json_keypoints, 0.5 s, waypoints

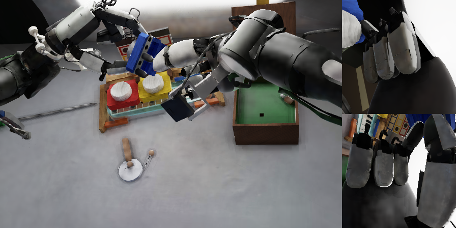R 469 16 226, 40 91 15, -58 12 80, 4, tips 40 89 65, 41 60 70, 22 76 5, 36 77 -8, 48 76 -26. L 510 77 218, -44 -89 -10, 70 -41 58, 42, tips 36 -100 66, 37 -31 69, 23 -70 6, 37 -68 -8, 51 -65 -21. Camera 6 -211 719, 56 29 -77, 20 -96 -22
{"right": {"points": [421.8, -92.5, 207.9, 476.3, 14.8, 216.1, 462.6, 17.7, 235.0], "thumb": [39.7, 88.8, 65.3], "index": [41.4, 59.8, 70.1], "middle": [22.4, 76.3, 5.4], "ring": [35.6, 77.0, -7.9], "little": [47.8, 75.8, -25.9]}, "left": {"points": [563.3, 183.8, 230.5, 532.1, 64.0, 236.1, 488.8, 89.6, 200.0], "thumb": [36.4, -100.2, 66.4], "index": [36.7, -31.4, 69.0], "middle": [23.1, -69.9, 5.6], "ring": [37.3, -68.1, -8.4], "little": [50.8, -65.4, -21.1]}}

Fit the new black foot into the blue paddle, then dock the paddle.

{"right": {"points": [412.6, -119.0, 207.9, 466.7, -9.2, 198.9, 434.0, -1.8, 237.3], "thumb": [39.1, 98.4, 68.4], "index": [42.3, 50.2, 74.0], "little": [47.9, 75.8, -25.9]}, "left": {"points": [583.8, 157.3, 266.8, 538.3, 52.0, 230.0, 526.3, 63.2, 218.5], "thumb": [36.5, -100.5, 66.4], "index": [36.7, -31.3, 69.0]}}
